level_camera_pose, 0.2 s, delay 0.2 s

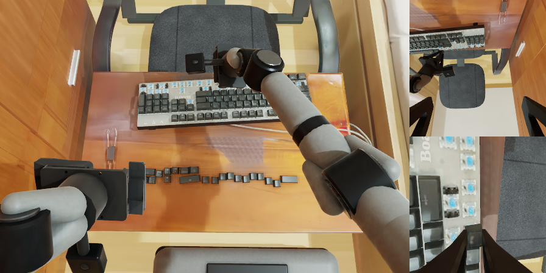R 27 802 450, -31 93 18, -6 -21 98, 15. L -149 502 132, 0 82 57, -100 -2 4, 89. Camera 852, -1 94 34, 100 1 0
R507701363469593518494479598015 L463626283500582557400498504089

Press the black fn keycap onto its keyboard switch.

R507704361468593518495479598008
